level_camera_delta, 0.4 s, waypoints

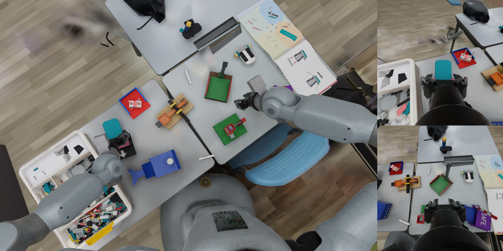R 210 1031 261, -19 94 28, 84 1 54, 44. L -322 1117 128, -19 85 49, 94 1 34, 89. Camera 1165, 0 99 15, 100 0 0

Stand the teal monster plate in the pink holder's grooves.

R518517549504500502506 L500500501500500499448
